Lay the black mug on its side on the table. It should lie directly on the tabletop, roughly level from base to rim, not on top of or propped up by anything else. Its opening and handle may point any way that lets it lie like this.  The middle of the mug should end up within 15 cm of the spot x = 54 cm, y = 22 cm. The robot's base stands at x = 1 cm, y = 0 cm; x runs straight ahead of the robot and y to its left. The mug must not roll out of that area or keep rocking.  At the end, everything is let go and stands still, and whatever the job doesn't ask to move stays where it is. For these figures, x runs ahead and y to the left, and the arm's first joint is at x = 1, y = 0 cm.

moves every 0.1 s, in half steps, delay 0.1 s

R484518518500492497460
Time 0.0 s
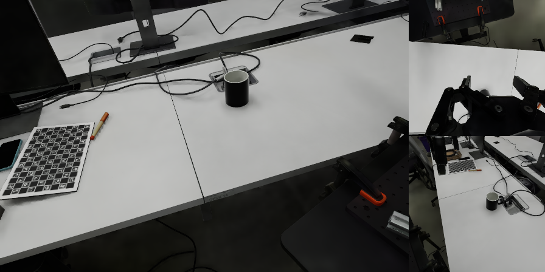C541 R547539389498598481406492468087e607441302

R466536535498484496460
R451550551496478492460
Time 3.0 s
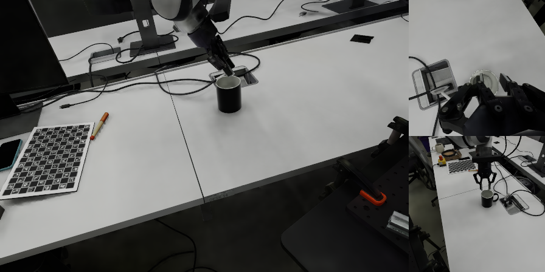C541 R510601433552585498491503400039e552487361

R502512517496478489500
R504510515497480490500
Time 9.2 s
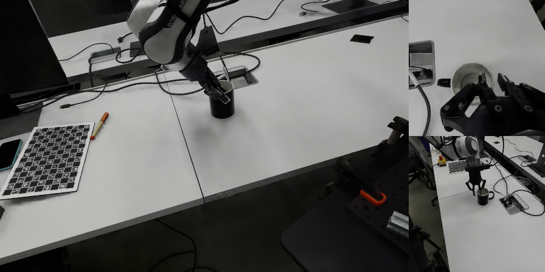C541 R504615420559581504508499400031e545494358

R498508509
R499506504
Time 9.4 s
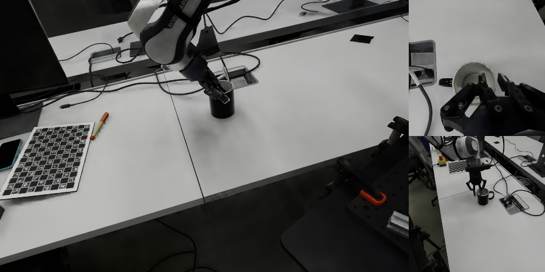C541 R504616421558581504508499400031e545495358

R498504503
hold
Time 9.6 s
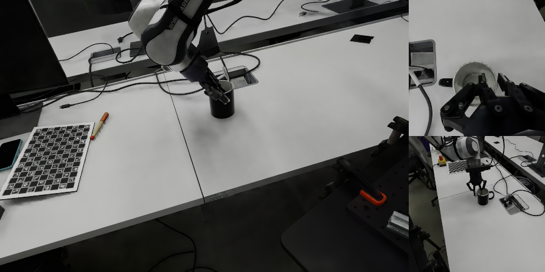C541 R504616421558581504508499400031e545495358

hold
R498498503501500498469
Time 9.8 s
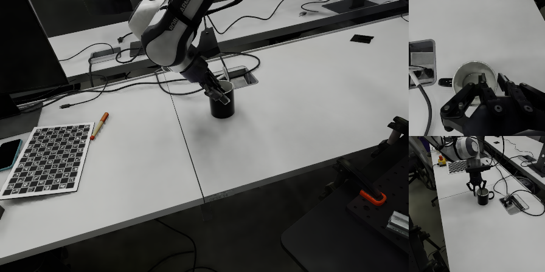C541 R504616421558581505508500400031e544495358

R499498504500500500469
R500498503500500500471
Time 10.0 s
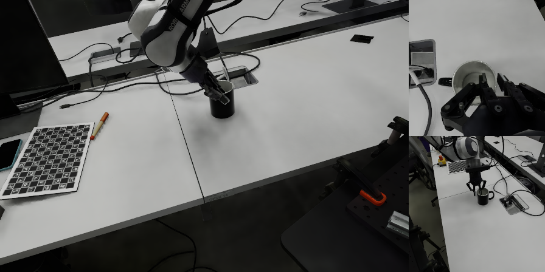C541 R504616421558581505508500400019e544495358

R500498503500500500482
R502498501498500499490
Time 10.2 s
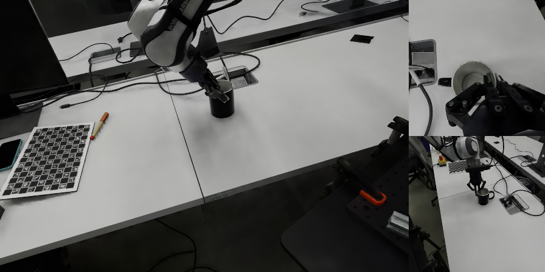C541 R504616421558581505508500400011e544495358

R502500501498500499490
R502500501498500499490
hold
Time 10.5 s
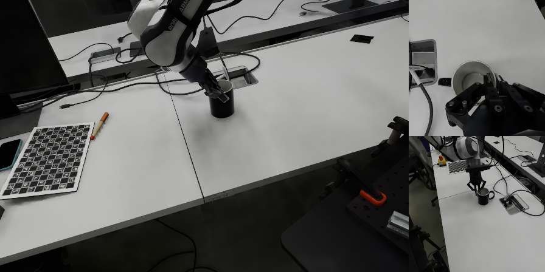C541 R503616422558581505508500400011e544495358

hold
hold
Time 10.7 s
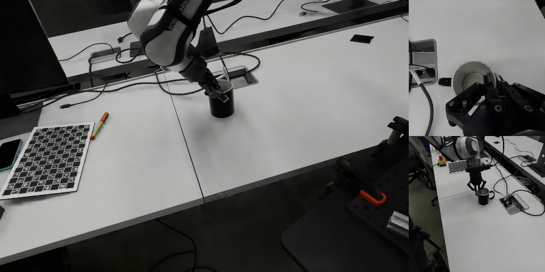C541 R503616422558581505508500400011e544495358

hold
R501476498
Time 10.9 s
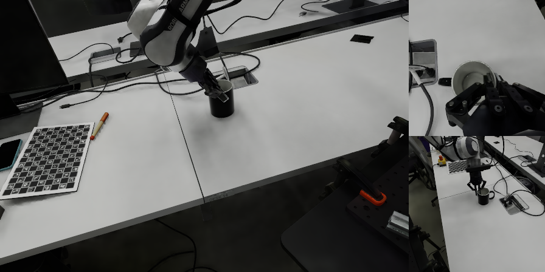C541 R503616422558581505508500400011e544495358

R501450498
R501452498
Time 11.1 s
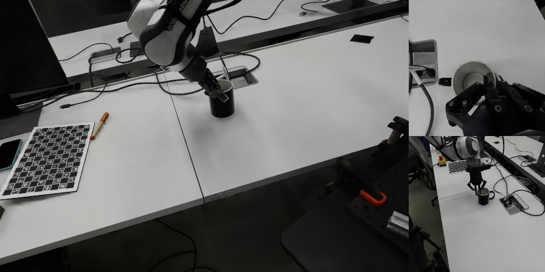C541 R503615422559581505508500400010e544495358

R501456496
R499462494
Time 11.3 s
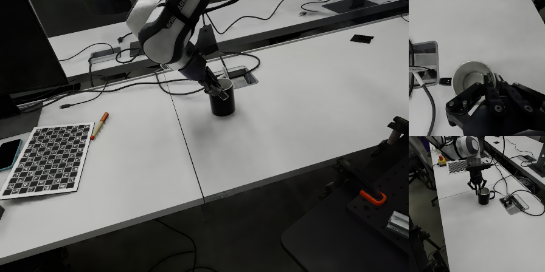C541 R503614422559581505508500400010e544495358

R500466493
R500468493
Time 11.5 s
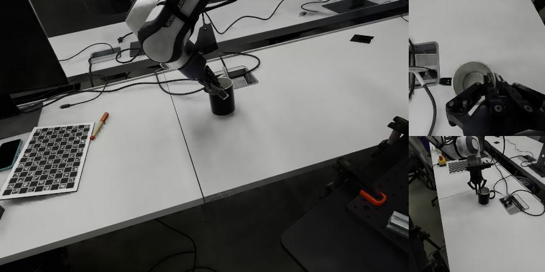C541 R503614422559580505508500400010e544495358

R500468493
R500472493
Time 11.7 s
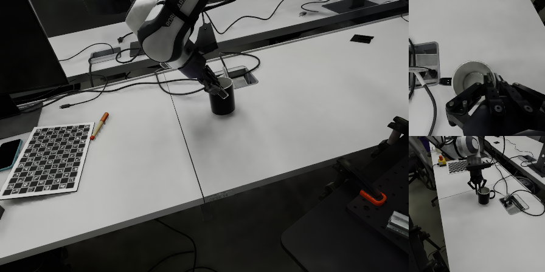C541 R503613423559580505508500400010e544495358

R502480491
R504490491
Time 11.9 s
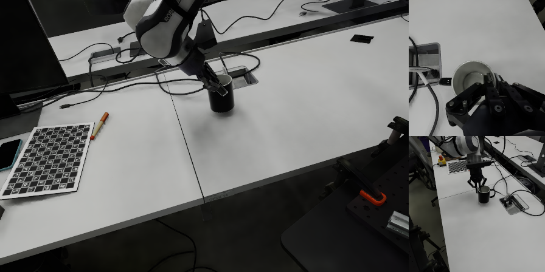C541 R503610423559581505509500400010e545493357

R507500490
R505504494
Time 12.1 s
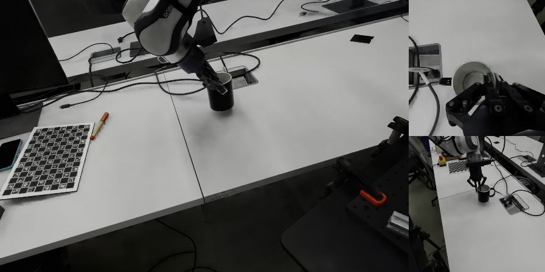C541 R503609422559580505509500400010e545492357

R502506497
R497506500
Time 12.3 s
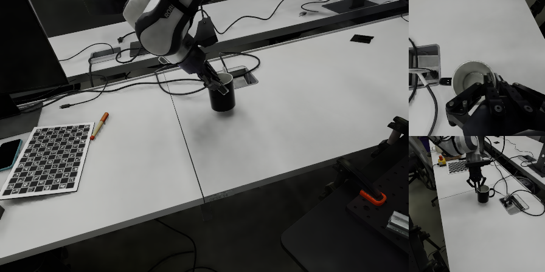C541 R504609421560580505509499400010e545492357

R496504502
R495502504
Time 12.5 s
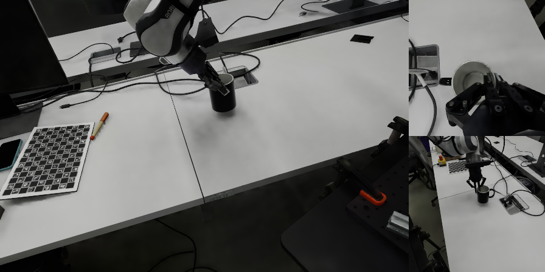C541 R504610421560580504509499400010e545492357

R493502502
R493502502
R494502501
R496502502
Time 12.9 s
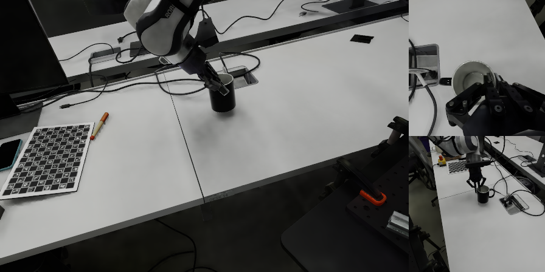C541 R504610421559581504508499400010e545492357

hold
hold
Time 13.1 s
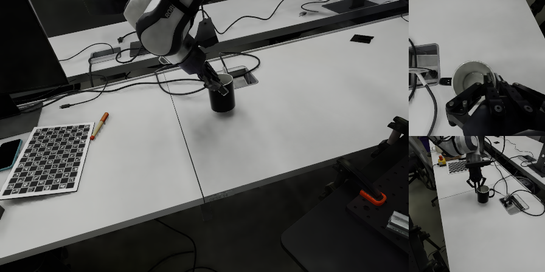C541 R504610421559581504509499400010e545491357

hold
R498478489490496510490
R501454476480492520490
R503440462471488528490
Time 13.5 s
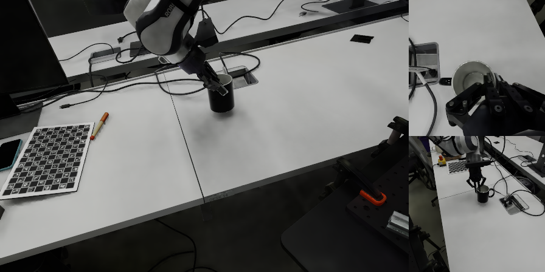C541 R502609420556583502510496401010e547489357

R511434456466484532490
R516442449465482534490
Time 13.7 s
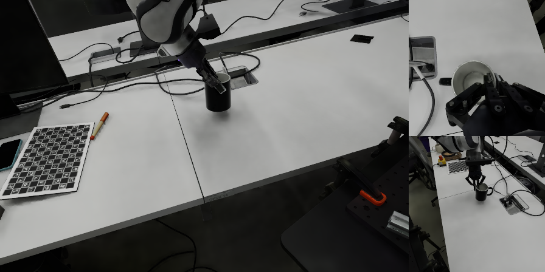C541 R501606419550586498512491401010e550486358

R518454443465482534490
R516468442465482534490
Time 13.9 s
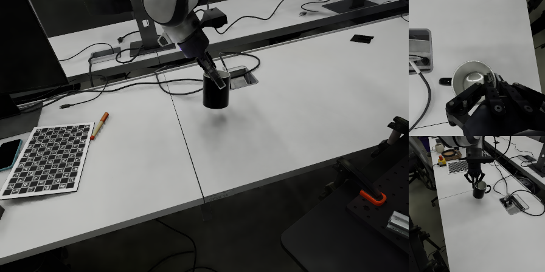C541 R501600415541591490518481403010e556478358

R513478442465482534490
R513486447465482534490
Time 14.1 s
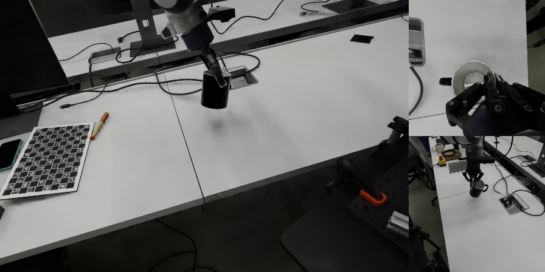C541 R502598411533593483523474406010e561474359

R510490450465482534490
R508494453465482534490
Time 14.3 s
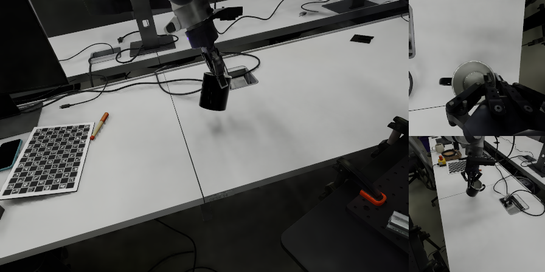C541 R502597408526593475529468410010e564472359

R505496456465482536490
R503500460465482536490
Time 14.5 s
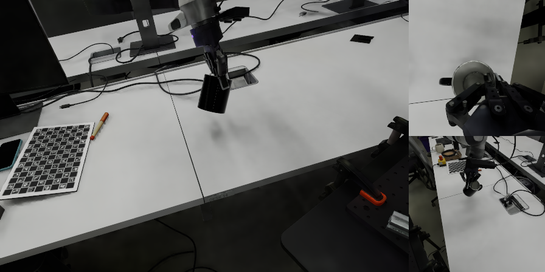C541 R503597405520592467536462415010e568471361

R503504462465482536490
R501508466465482536490
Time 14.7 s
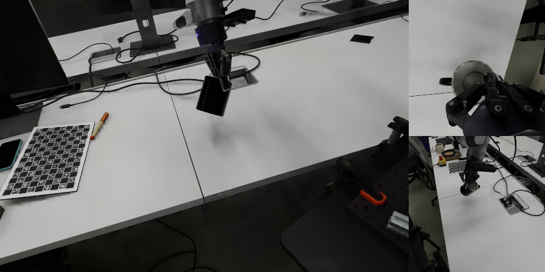C541 R503597402513591460543458420010e571471362

R498514466465482536490
R496522469462482537490
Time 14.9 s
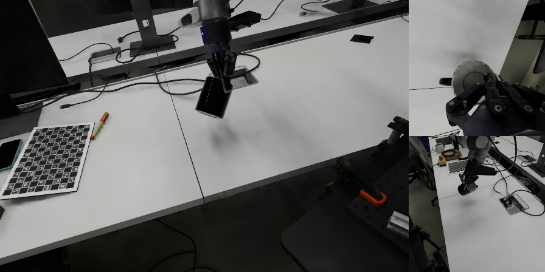C541 R504597400507588453549456425010e573471364

R493526470461482538490
R492532471459482537490
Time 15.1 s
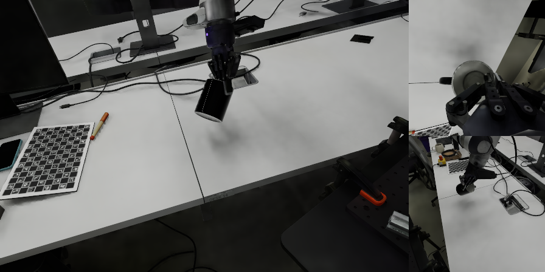C541 R504599398502585447556455431010e576473367

R488532476457484537490
R486534482457484537491
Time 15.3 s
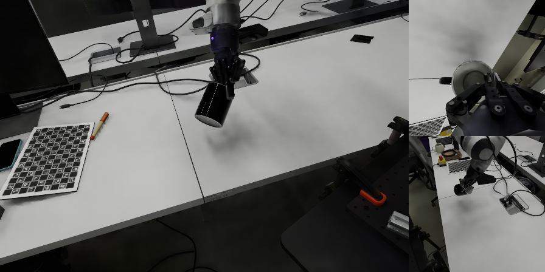C541 R505601395497580439563454437010e578476370

R482538487455484539491
R480544490457484540491
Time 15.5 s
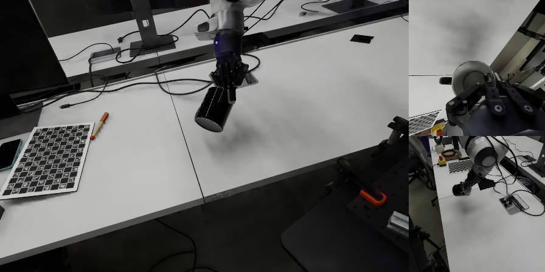C541 R505603394494573432569454444010e579481374

R479548492457484540491
R479560494462486534491
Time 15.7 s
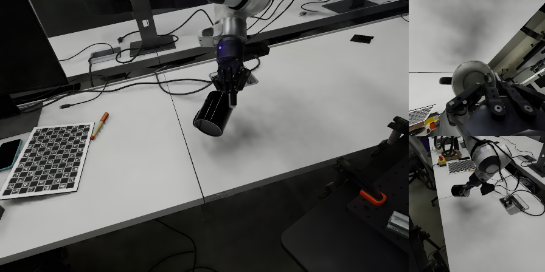C541 R505606393492568427573455449010e580486377

R480562497471490526491
R480562500477494520491
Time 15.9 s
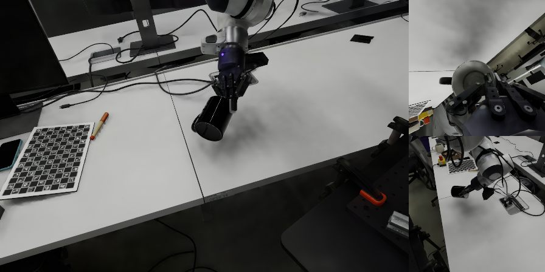C541 R504611392489561421579457456010e580495381

R481552498481496516491
R487534498486496512491
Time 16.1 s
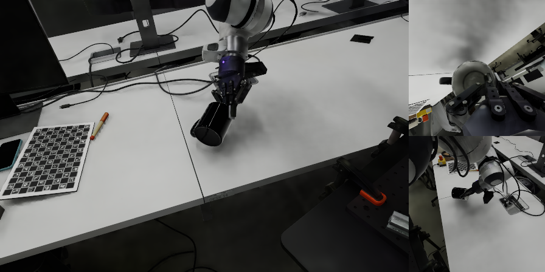C541 R504615392488558420580458457010e580499383

R488526499488496509491
R491522498491496506491
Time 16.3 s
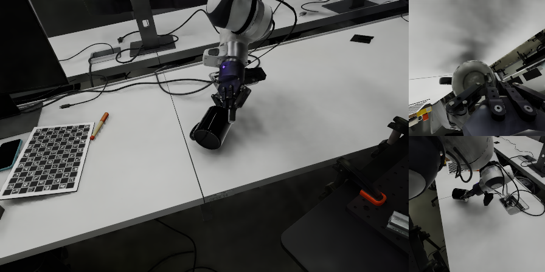C541 R503618393486556419581459458010e580503384

R494522498492496504491
R496520495493494502491
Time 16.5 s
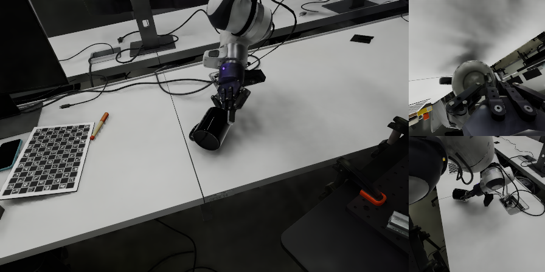C541 R503619393486556418581459458010e580504384

R498522493493494502491
R499524492495494504491
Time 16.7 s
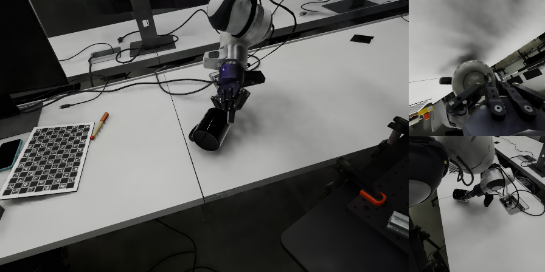C541 R502620393485556418581459457010e580506384

R500528493495494504491
R502526494495494504491
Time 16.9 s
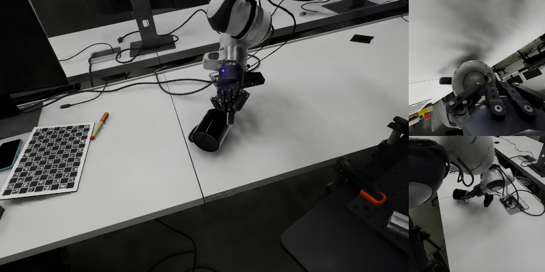C541 R502620393485555418581459458010e580507384

R502524497496494502491
R502520497496494502491
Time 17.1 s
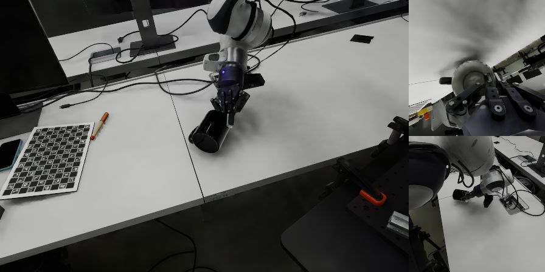C541 R502621393485555418581459458010e580507384

R502516497496494502491
R504516495497494500491
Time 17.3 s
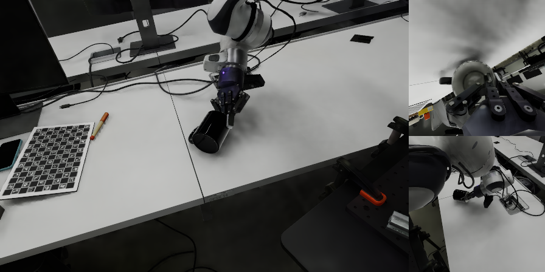C541 R502622393485555418581459458010e579508385

R504514495497494500491
R504514495497494500491
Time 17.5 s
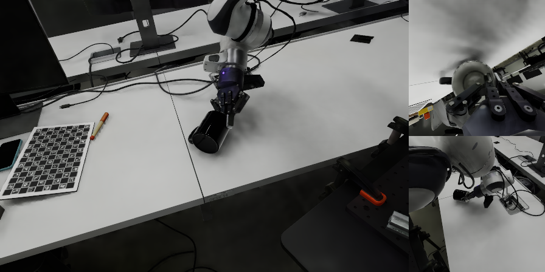C541 R502622393485554418581460458010e579508385

R505512496497494500491
R506510499
